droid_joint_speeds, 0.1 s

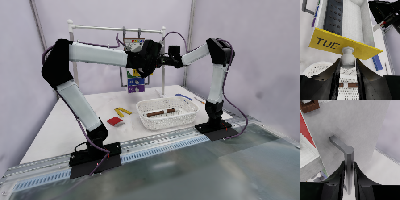R joints 19 91 62 29 -26 0, 446 -78 286, 71 70 1, 70 -71 0, 12. L joints -77 71 60 -14 -69 -55, 219 24 291, 98 -11 -16, -1 -86 51, 24. Camera -499 243 456, 86 -30 -40, -33 -94 0

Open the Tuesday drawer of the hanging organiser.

[0.00, 0.00, 0.00, 0.00, 0.00, 0.00, 1.00, 0.05, 0.04, 0.03, 0.03, -0.03, -0.01, 0.55]
